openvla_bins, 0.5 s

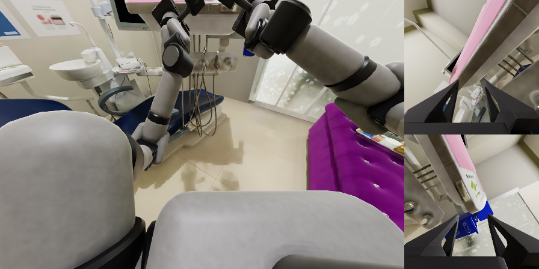R 139 -392 352, -6 -81 58, 41 -55 -73, 59. L -100 -418 396, -7 -86 51, 53 40 75, 51. Base. Camera 1017, 0 -70 -72

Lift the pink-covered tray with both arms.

86 119 143 133 170 104 171 74 114 133 121 67 160 171 128 128 128
